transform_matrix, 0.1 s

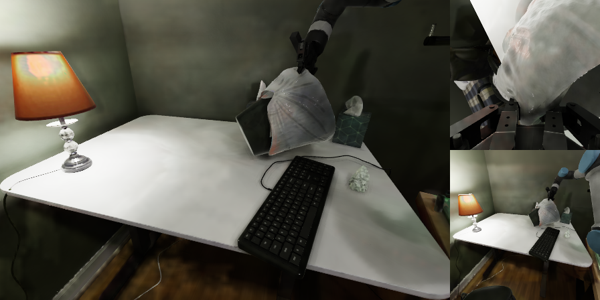R 507 -356 299, 10 69 -71, -31 -66 -69, 15. Camera 367 424 389, 44 -78 -44, -88 -48 0
matrix: 0.945 -0.311 0.105 0.507 -0.293 -0.657 0.694 -0.356 -0.147 -0.687 -0.712 0.299; gripper: 0.015

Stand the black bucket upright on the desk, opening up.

matrix: 0.946 -0.306 0.104 0.513 -0.290 -0.662 0.691 -0.349 -0.143 -0.684 -0.716 0.305; gripper: 0.000
